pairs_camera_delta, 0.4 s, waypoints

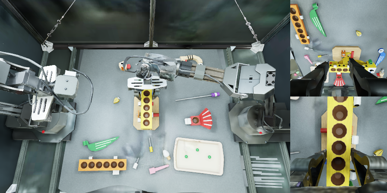R 7 7 735, 0 54 84, -100 2 -1, 46. L -239 21 536, 31 32 90, 1 -94 33, 32. Camera 828, 0 -32 -95

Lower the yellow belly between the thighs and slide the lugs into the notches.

R: position x=-1 y=+19 z=-5 rotation rx=+1.0 ry=+0.3 rz=-0.2 grip=-46 | L: position x=+0 y=+0 z=+0 rotation rx=-0.3 ry=-0.1 rz=-0.4 grip=+1
